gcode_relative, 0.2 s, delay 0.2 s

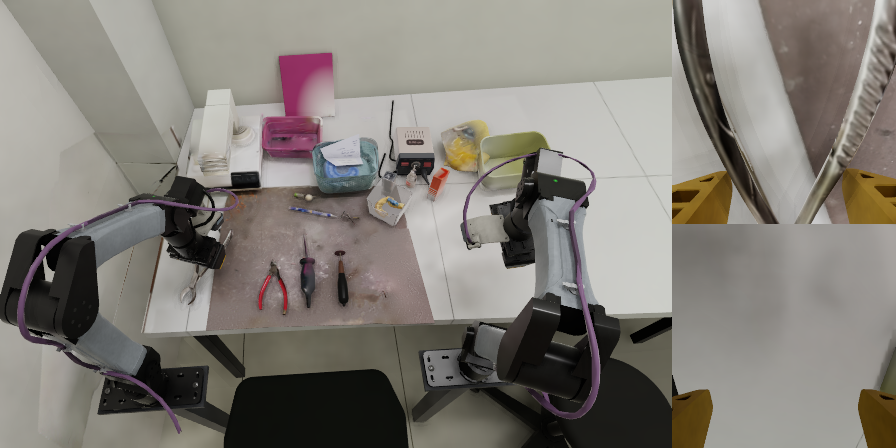R 213 -406 161, 23 -8 -97, 97 5 23, 72. L 277 246 44, 11 -5 -99, -34 -94 1, 52. Camera -184 -47 891, 53 -2 -85, -6 -100 -2

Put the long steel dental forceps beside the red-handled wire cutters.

T1 G91 G1 X0.0 Y0.0 Z0.0 A0.0 B0.0 C0.0 S72.5
T2 G91 G1 X19.0 Y-26.4 Z1.0 A3.0 B2.1 C-16.8 S28.4
